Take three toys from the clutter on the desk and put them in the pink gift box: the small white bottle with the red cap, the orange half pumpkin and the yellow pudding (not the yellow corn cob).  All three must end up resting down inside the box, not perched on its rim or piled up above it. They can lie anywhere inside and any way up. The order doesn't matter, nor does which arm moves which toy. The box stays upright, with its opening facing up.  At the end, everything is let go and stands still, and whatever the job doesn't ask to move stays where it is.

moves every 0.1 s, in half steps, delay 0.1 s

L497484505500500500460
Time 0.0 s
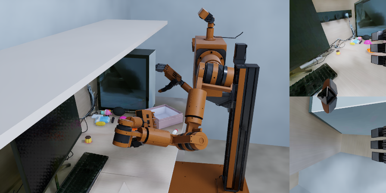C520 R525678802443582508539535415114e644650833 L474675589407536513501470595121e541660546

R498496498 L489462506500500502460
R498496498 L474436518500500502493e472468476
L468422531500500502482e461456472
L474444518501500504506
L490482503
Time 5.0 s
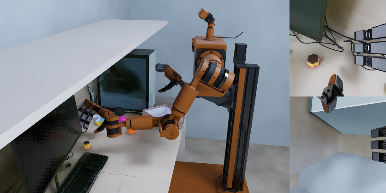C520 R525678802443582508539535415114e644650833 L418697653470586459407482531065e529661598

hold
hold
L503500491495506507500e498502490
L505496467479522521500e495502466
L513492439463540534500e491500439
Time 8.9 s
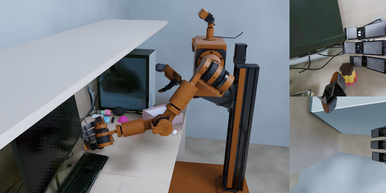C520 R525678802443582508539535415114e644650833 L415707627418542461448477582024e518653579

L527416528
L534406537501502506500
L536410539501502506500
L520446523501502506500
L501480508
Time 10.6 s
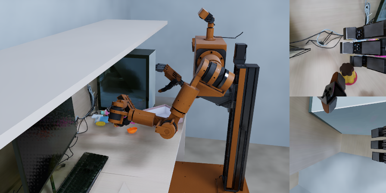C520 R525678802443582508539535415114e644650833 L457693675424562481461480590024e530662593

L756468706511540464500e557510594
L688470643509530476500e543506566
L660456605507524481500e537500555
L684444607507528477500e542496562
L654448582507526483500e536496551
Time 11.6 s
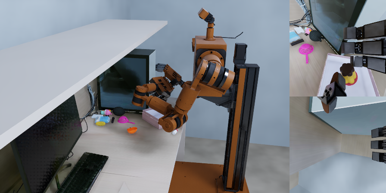C520 R525678802443582508539535415114e644650833 L518680718443581511488479597023e544662615

hold
hold
hold
hold
hold
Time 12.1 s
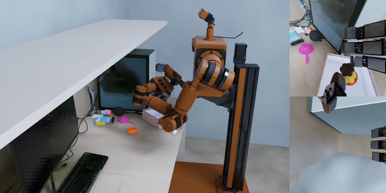C520 R525678802443582508539535415114e644650833 L518680718443581511488479597023e544662615

hold
hold
hold
hold
hold
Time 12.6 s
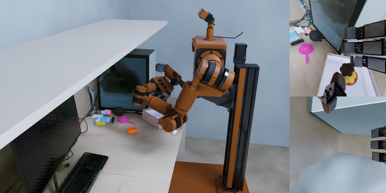C520 R525678802443582508539535415114e644650833 L518680718443581511488479597023e544662615

hold
hold
hold
hold
hold
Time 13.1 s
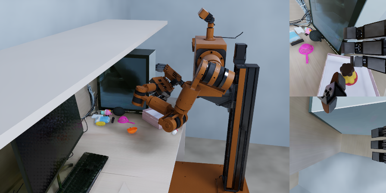C520 R525678802443582508539535415114e644650833 L518680718443581511488479597023e544662615

hold
hold
hold
hold
hold
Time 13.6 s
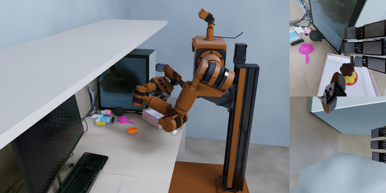C520 R525678802443582508539535415114e644650833 L518680718443581511488479597023e544663615

hold
L498524500e506504497
L495578497e516512487
L498618490e523518480
L504602487e520516483
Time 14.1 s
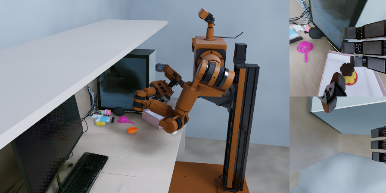C520 R525678802443582508539535415114e644650833 L518690718442581511489478597023e545664614

L505548493e511508490
L504510497
hold
hold
hold
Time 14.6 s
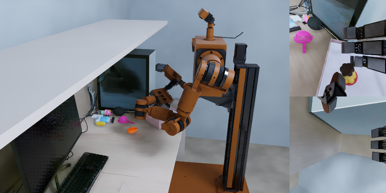C520 R525678802443582508539535415114e644650833 L518700717443581510488479597023e547665612

hold
hold
hold
hold
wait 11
L500500500500498500524
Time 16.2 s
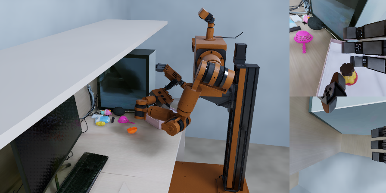C520 R525678802443582508539535415114e644650833 L518700717443581510488479597023e547665612

L498500500500498500524
L500500502500500500507
hold
hold
hold
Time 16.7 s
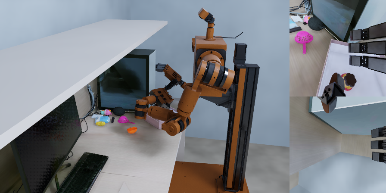C520 R525678802443582508539535415114e644650833 L518700717443581510488479597047e548665612

hold
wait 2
L500482500
L500464500
L495440497500500500508
L493426493500500500508
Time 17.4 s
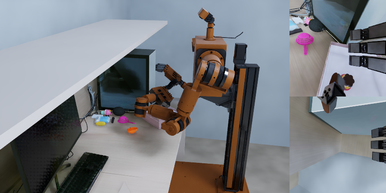C520 R525678802443582508539535415114e644650833 L518695716443582509487480597050e547665612

L481424483500500502511e460488480
L473428472500500502510e451486473
L481458481
L493488495
hold
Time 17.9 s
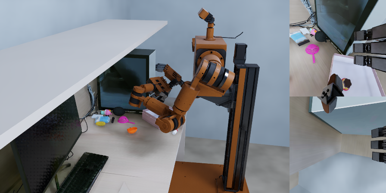C520 R525678802443582508539535415114e644650833 L514679713442581510487479597065e540663609

hold
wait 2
L509504491500504498500e504502497
L534514469499514494500e511510490
L566524439497524490500e520516483
L590530411494534487500e529522475
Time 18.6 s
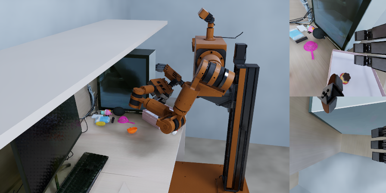C520 R525678802443582508539535415114e644650833 L519681708445583513493480598065e541664608

L602532389494542487500e534524471
L602532375496544486500e538524468
L596528372496544488500e538524470
L581522382497538490500e534518473
L560516406497530492500e527514478
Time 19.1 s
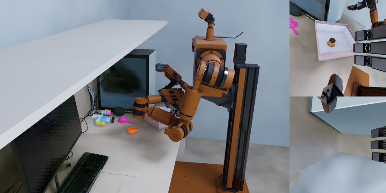C520 R525678802443582508539535415114e644650833 L544689678462589526528484595065e549669601

L535510440499518494500e516508487
L512504476500508498500e507504495
L501500496
hold
hold
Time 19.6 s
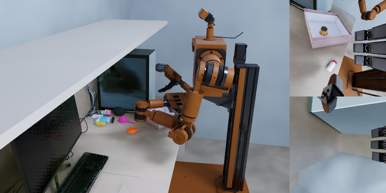C520 R525678802443582508539535415114e644650833 L550691668469590529538484591065e552671598

hold
L497510507e498500500
L488534516502500500500e492498499
L479564523e484494498
L477580522502498500500e480492499
L480578513500500502500e481494497
L489554506e486494500
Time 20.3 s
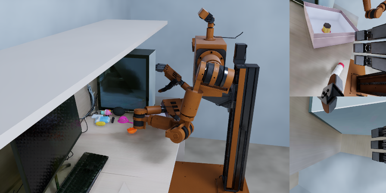C520 R525678802443582508539535415114e644650833 L546704673468589532538481590065e550670598

L496524501e494498501
L498504500
hold
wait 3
L508502499
L518500497
